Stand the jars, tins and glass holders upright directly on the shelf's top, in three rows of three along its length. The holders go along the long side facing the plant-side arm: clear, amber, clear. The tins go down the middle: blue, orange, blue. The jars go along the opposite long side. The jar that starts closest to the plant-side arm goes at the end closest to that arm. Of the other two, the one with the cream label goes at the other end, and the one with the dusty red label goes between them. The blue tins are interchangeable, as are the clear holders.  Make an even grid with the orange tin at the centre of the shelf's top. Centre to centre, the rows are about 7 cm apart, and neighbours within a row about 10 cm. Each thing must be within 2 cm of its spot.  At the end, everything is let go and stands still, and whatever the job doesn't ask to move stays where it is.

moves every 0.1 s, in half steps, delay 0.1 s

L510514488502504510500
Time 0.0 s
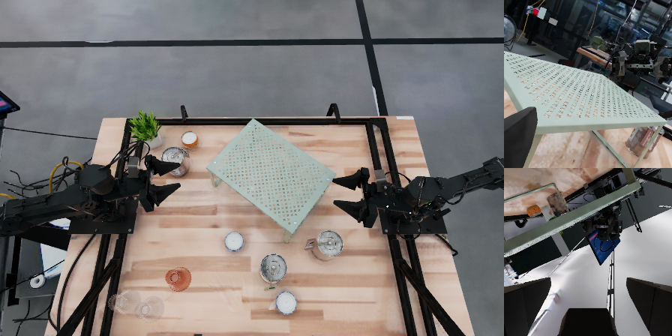C565 R551678324402504519481456412080 L449678335597496522519458411080

L520526476503508520500
L525532469506512525500
L525532469508512525500
L525534469506514525500
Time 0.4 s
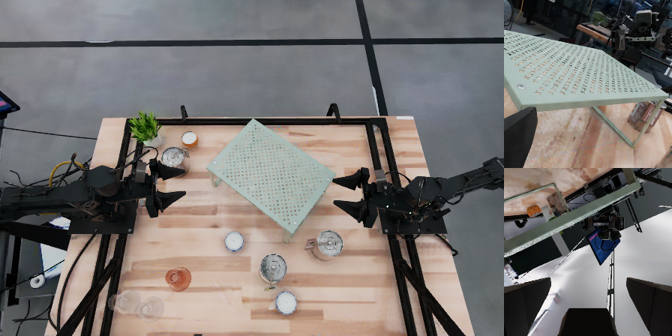C565 R551678324402504519481456412080 L452684330598509517519463409080

L525532469506512523500
L526532471507512521500
L525532469508514523500
L524530472508514523500
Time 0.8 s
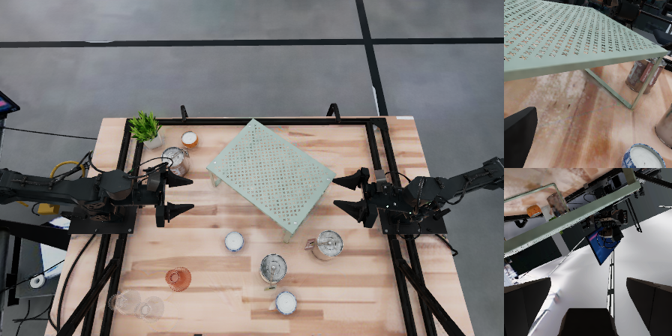C565 R551678324402504519481456412080 L457691324597524509516471406080

L525530468508514523500
L525534469510514523500
L525536468510516523500
L526534471510516523500
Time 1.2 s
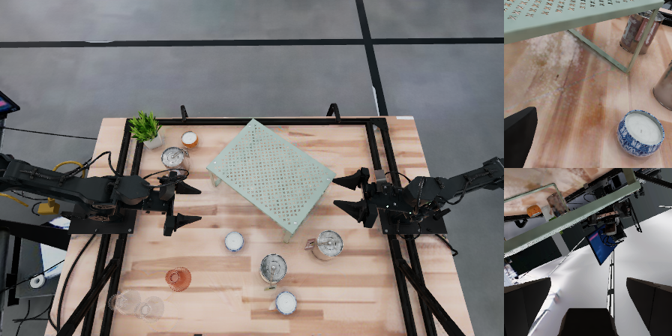C565 R551678324402504519481456412080 L461698318591541501511479403080

L525534469510518523500
L527534467512518524500
L527534465512518524500
L527536465512520524500
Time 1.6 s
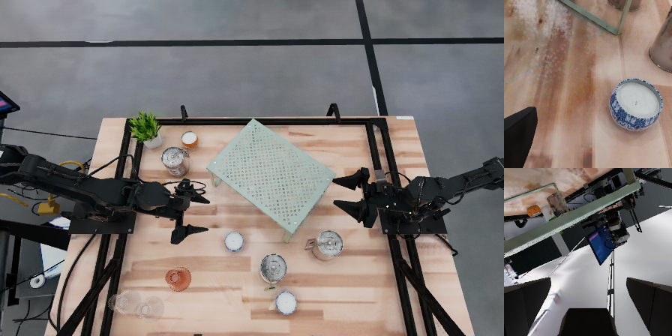C565 R551678324402504519481456412080 L466706312583556494502487401080

L525538468512520524500
L515524479507512515500
L513518482506510513500
L515522481506512513500
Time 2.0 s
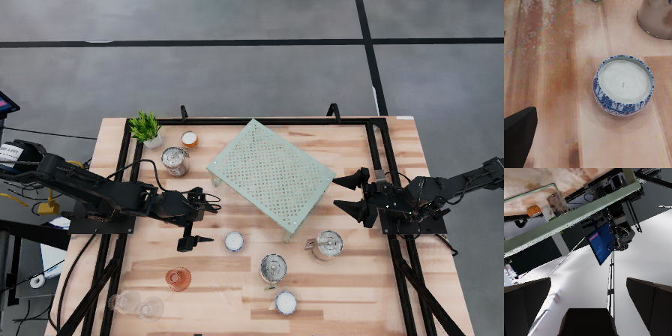C565 R551678324402504519481456412080 L469712307573567490492494401080

L517520479506512513500
L512518484506510511500
L508512489505506507500
L506512489503506508500
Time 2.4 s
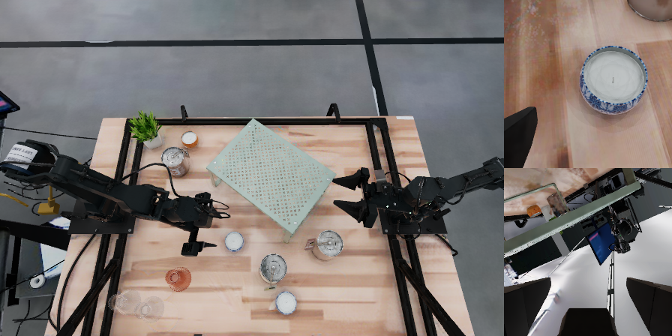C565 R551678324402504519481456412080 L472715303566574487485497401080

L507510493503506506500
L507508493503506506500
L505508493503504504500
L505506493503504504500
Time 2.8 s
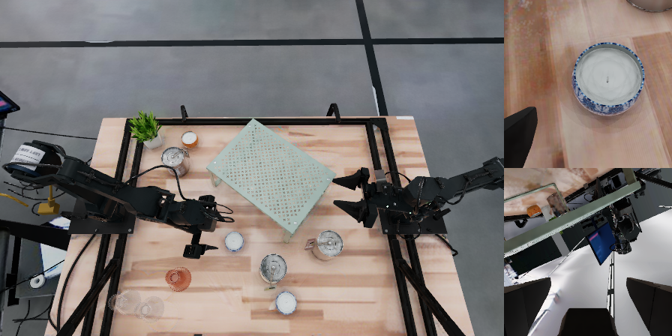C565 R551678324402504519481456412080 L473717302563576487482498402080

L505506493503504504500
L506504497
hold
hold
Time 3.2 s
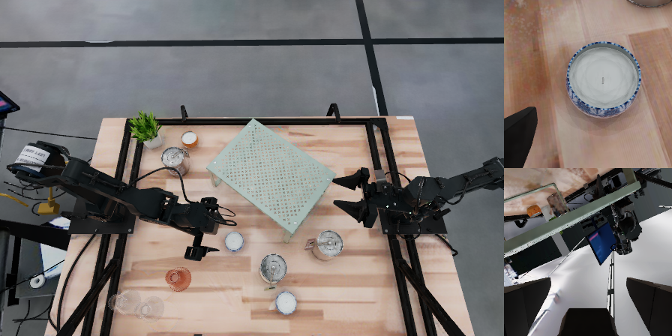C565 R551678324402504519481456412080 L474718301561578486480499402080

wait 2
L510510496
L521522494
L531532493
L535536492
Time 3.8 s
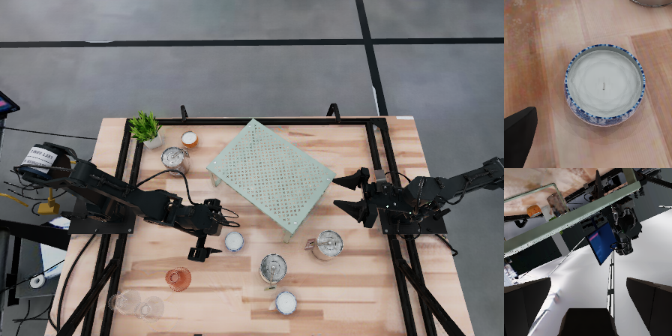C565 R551678324402504519481456412080 L476721300561578487480499402080

L533536493
L529532493
L524524496
L517518495
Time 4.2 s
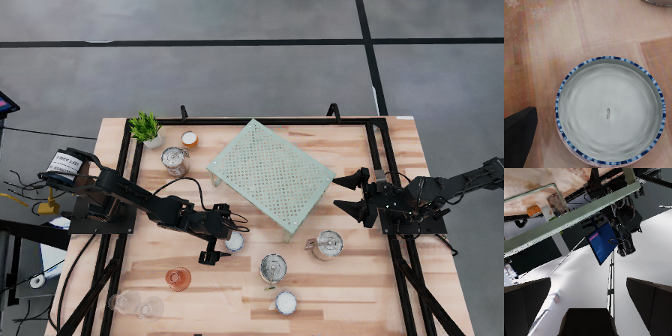C565 R551678324402504519481456412080 L483729299561578486479499402080

L510510496500500500460
L502502500500500500460
L500500500500500500460
L500500498500500500460
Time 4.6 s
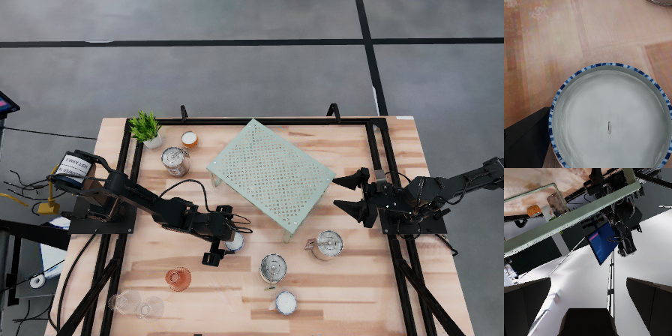C565 R551678324402504519481456412080 L484730299561578486479499402062

L500500500500500500460
L500500500500500500460
L500480502
L500460502
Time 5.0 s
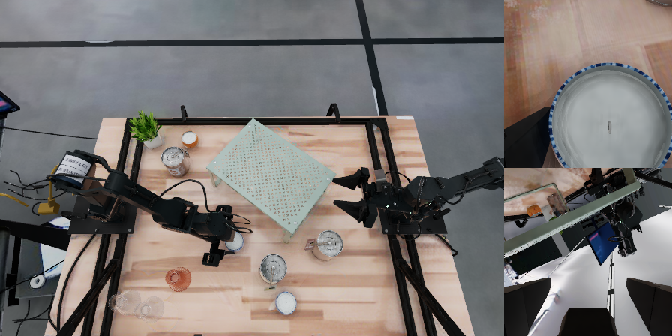C565 R551678324402504519481456412080 L484730299561578486479499402062

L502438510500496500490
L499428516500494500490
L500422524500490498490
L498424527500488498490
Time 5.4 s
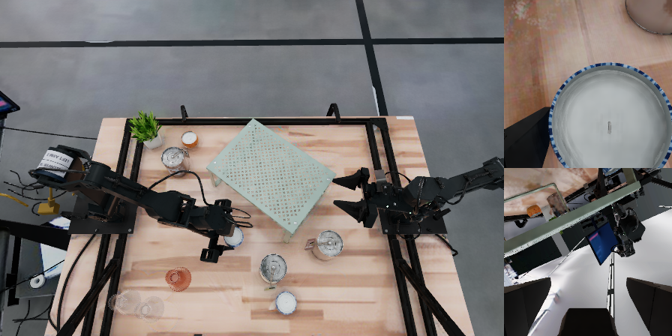C565 R551678324402504519481456412080 L484716301561578488482499402062

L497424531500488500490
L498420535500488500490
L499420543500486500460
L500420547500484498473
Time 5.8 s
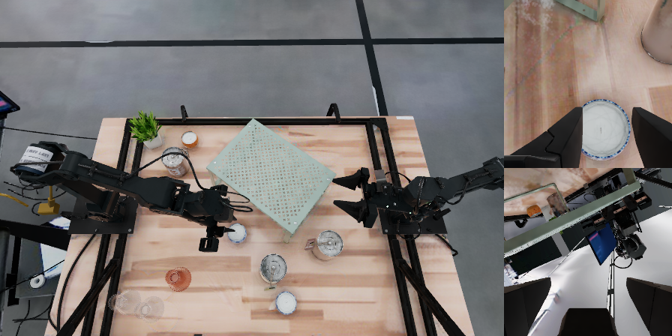C565 R551678324402504519481456412080 L484701308562578494491499400014

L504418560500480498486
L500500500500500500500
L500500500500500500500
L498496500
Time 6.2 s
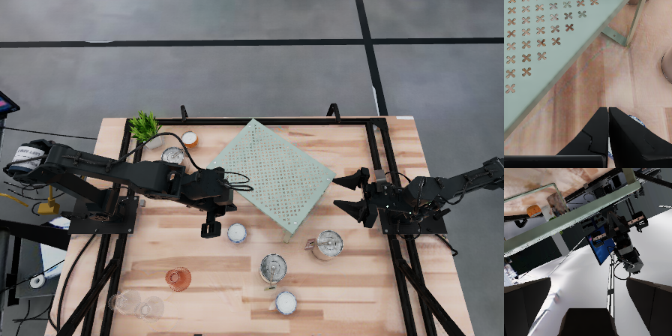C565 R551678324402504519481456412080 L485695311563578496495499400000

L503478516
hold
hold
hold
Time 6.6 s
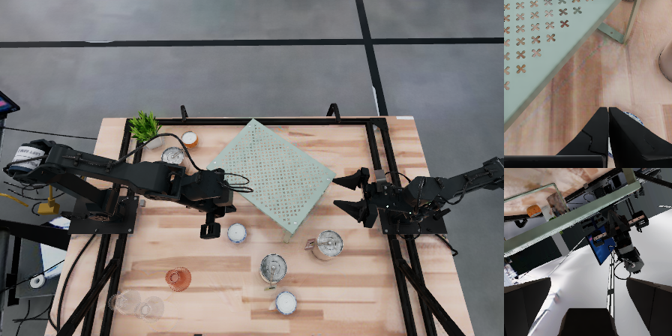C565 R551678324402504519481456412080 L485692313563578498497499400000

hold
L490518491500494500540
L483536483500488500540
L478554475500490502540
L478562477500496500540
L481552483500498500538
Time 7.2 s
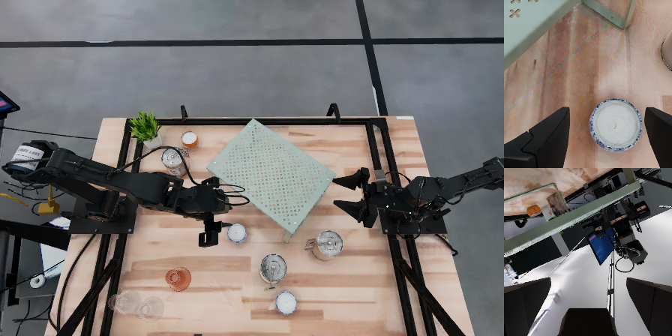C565 R551678324402504519481456412080 L481700310563578502503500400049

L484548486500500500524
L488540488500500500509
L488540488
L492532491
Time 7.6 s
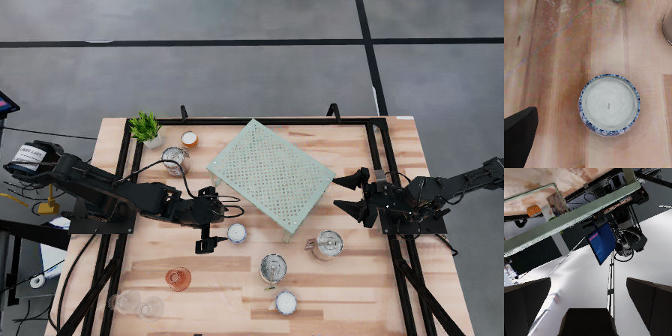C565 R551678324402504519481456412080 L478709307563578502503500400079

L495524493
L495518497
L495516497
L495514497
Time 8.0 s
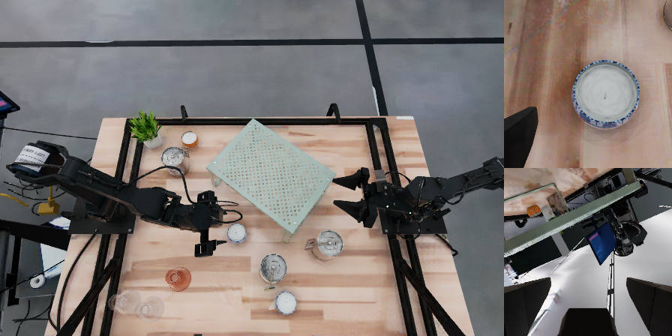C565 R551678324402504519481456412080 L477713306563578502503500400079

L497512496
L497510496
L496510499
L496512499
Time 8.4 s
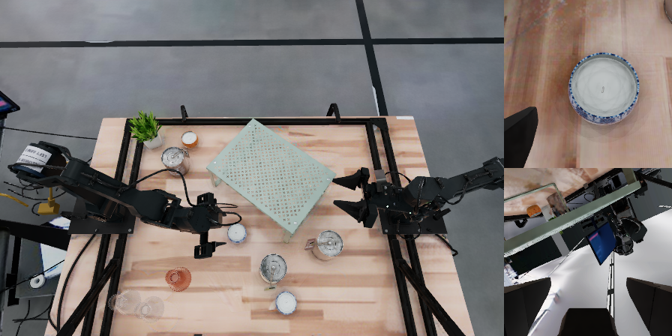C565 R551678324402504519481456412080 L476716306563578502503500400079

L498510498
L498506498
hold
hold
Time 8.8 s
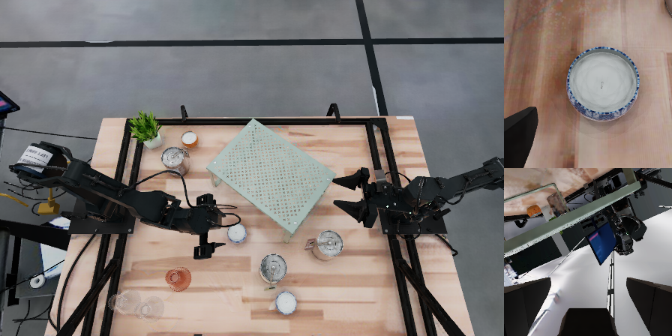C565 R551678324402504519481456412080 L476717305563578502503500400079

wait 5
L510512500
L520524499
L530534499
L534540498
L535540500
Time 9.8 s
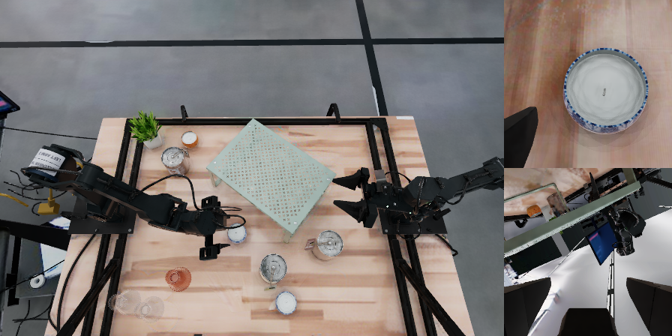C565 R551678324402504519481456412080 L480723305563578503504500400079

L533536501
L524526500
L518518499
L510508500500500500460
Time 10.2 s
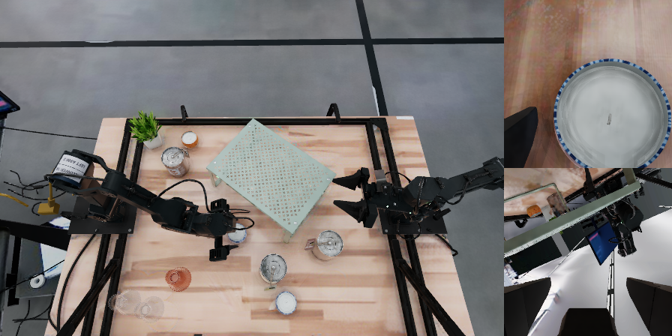C565 R551678324402504519481456412080 L485729306563578503504500400079

L506502499500500500460
L502500498500500500460
L502500498500500500460
L500500498500502500460
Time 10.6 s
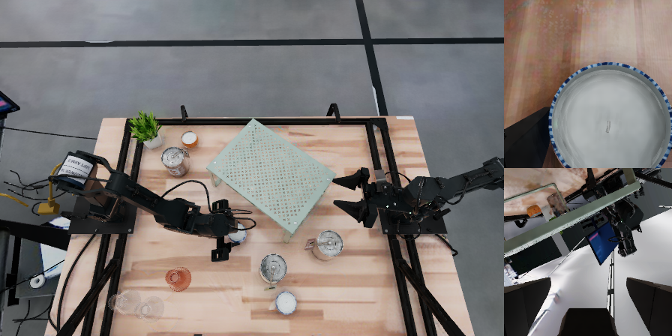C565 R551678324402504519481456412080 L486730305562578503504500400062

L500500500500500500460
L498482500
L498460500
L491438508
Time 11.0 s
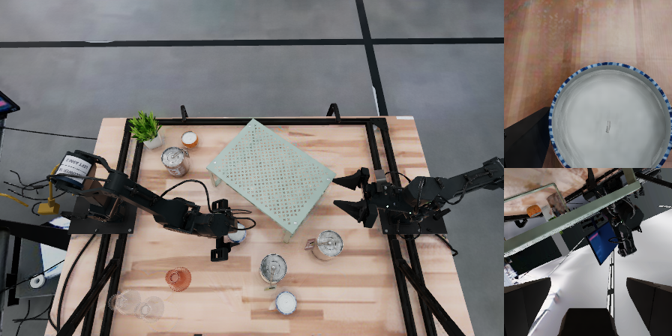C565 R551678324402504519481456412080 L485727305562579503504500400062

L484426515500498498490
L475424522500494498490
L471426523
L470428529500494500490
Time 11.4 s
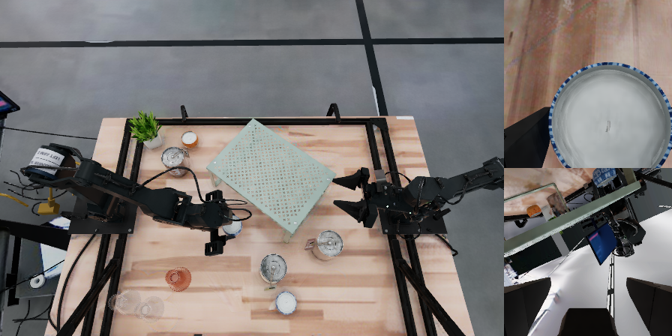C565 R551678324402504519481456412080 L482714309562578504506500400062

L471428533500494500490
L472426539500492500490
L473424543500492498490
L475424561500490498490
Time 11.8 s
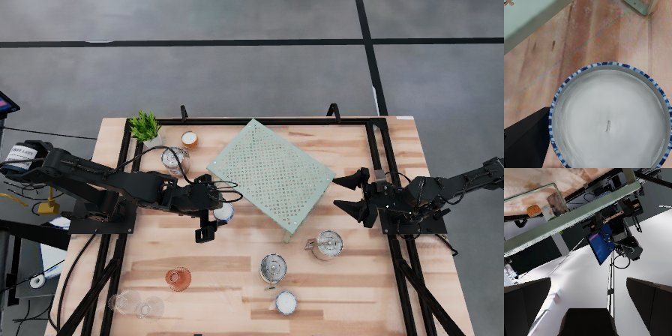C565 R551678324402504519481456412080 L477700316562578508512500401062

L480426574500488500490
L492440574500490500490
L501456567500492500490
L506464562500492498490
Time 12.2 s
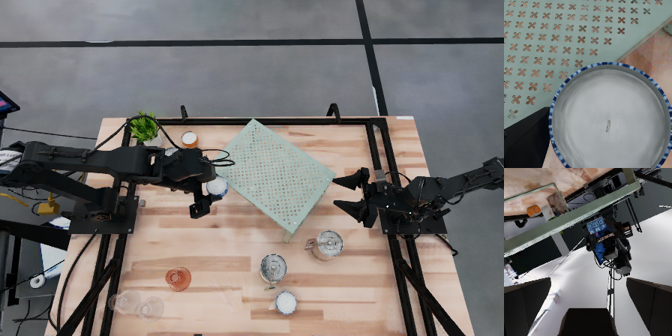C565 R551678324402504519481456412080 L474687330561578512519500402062

L515474564500490500490
L523480567500490500490
L529484566500490500490
L519488540
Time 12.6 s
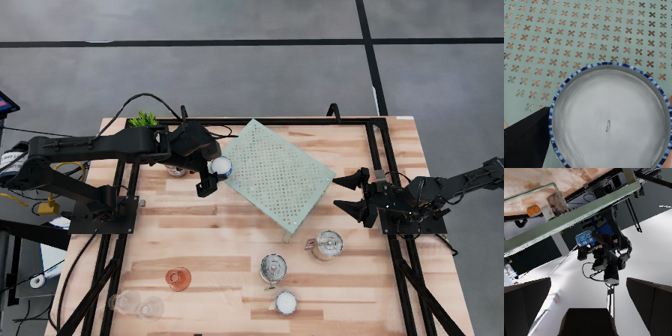C565 R551678324402504519481456412080 L477682343560578516526499403062

L526496536500494500490
L538502546500492500490
L543502554502492498490
L526498532
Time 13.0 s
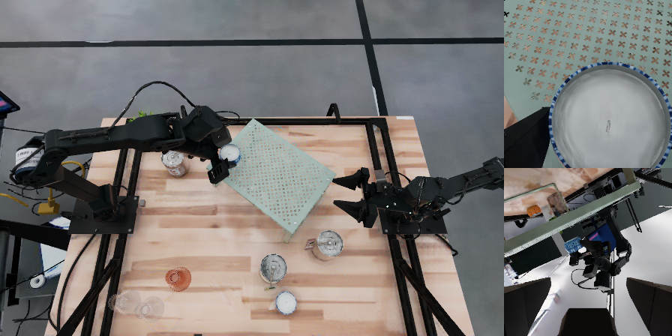C565 R551678324402504519481456412080 L483682352559578519531499405062

L522504523500496500490
L524510522
L526512524500496500490
L521508519
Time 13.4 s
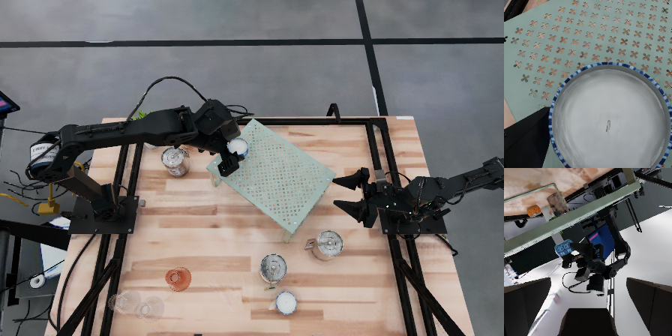C565 R551678324402504519481456412080 L488684357558578521534500406062

L517506516500498498490
L509502507
L507504503
L507508503
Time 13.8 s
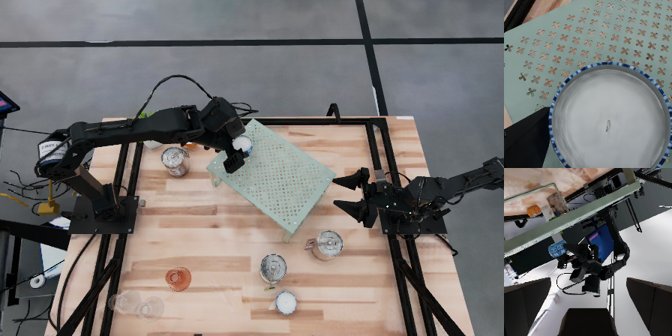C565 R551678324402504519481456412080 L491685360559578522535499406062

L507510505
L505510503500498500490
L504510501
L505508503
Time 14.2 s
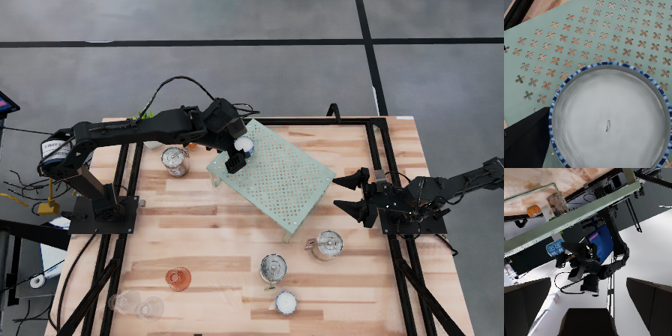C565 R551678324402504519481456412080 L492687360559578522536499407062

L505508503
L502504502
hold
hold
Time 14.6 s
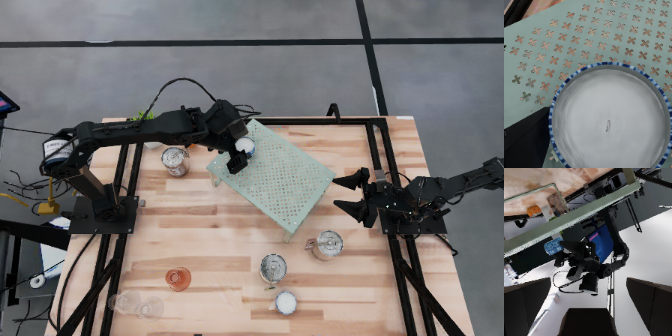C565 R551678324402504519481456412080 L493688361558578522536499407062

hold
L500506502
L500514502
L500516502
L498516500502500500490
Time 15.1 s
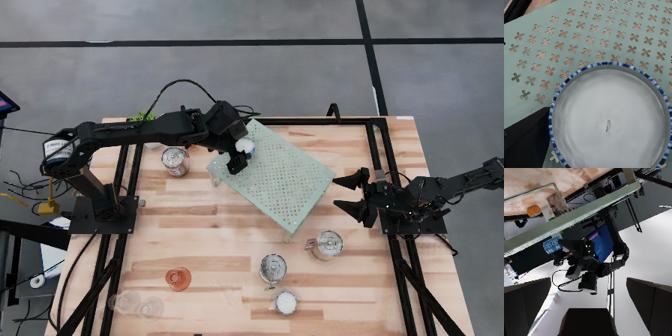C565 R551678324402504519481456412080 L493690361559578522536499407062

L500506500502500498514
L502502498500500500513
L502498498500500500511
hold
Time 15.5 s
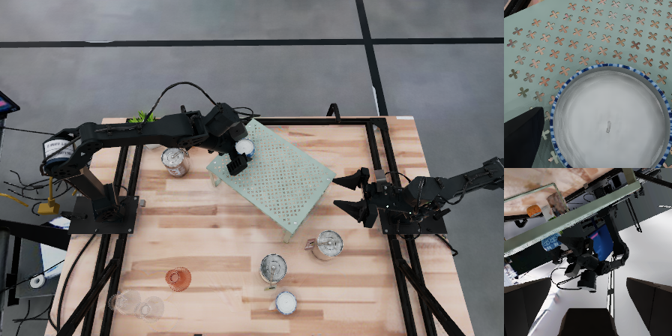C565 R551678324402504519481456412080 L493691361559578522536499407072

hold
hold
hold
L485484494
L470468489
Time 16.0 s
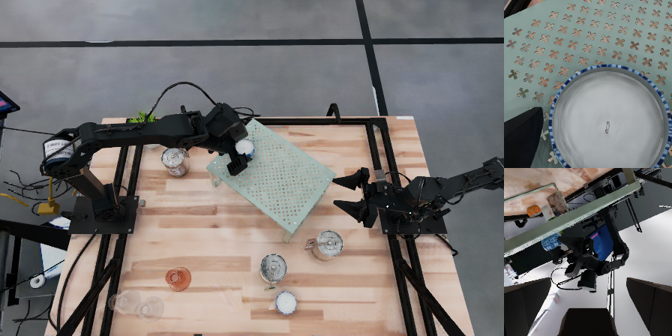C565 R551678324402504519481456412080 L492691361559578523536500407073

L451462486500496500500
L439466486500492498500
L449476488500492500500
L446488493500486498500
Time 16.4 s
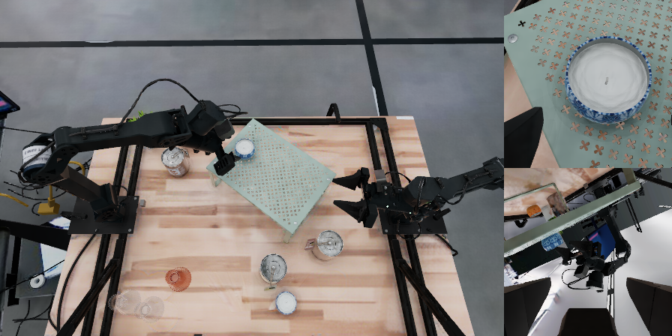C565 R551678324402504519481456412080 L483684358559577524539500408073

L434502493500482498500
L441506496502482498500
L442508495502484498500
L435514497502482498500
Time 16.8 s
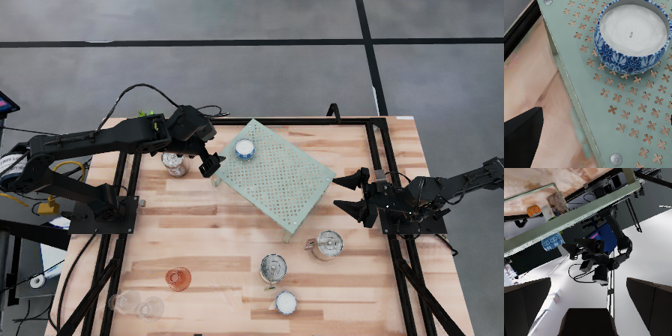C565 R551678324402504519481456412080 L470684357556576533550500413073

L441512498500482498500
L439518498500482498507
L435522497502482498507
L441522498502484498505
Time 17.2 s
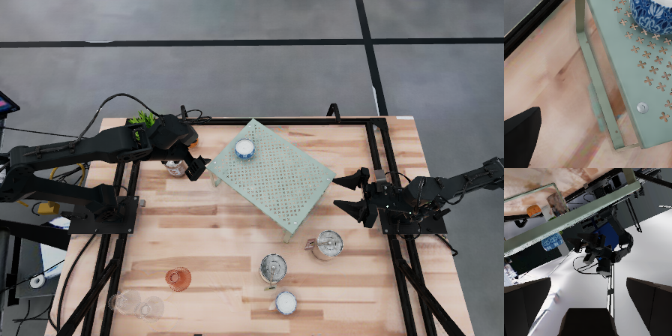C565 R551678324402504519481456412080 L459686356553575539559500420077

L443524499502484498500
L439530498502484498500
L443532499500484500500
L445532499500486498500
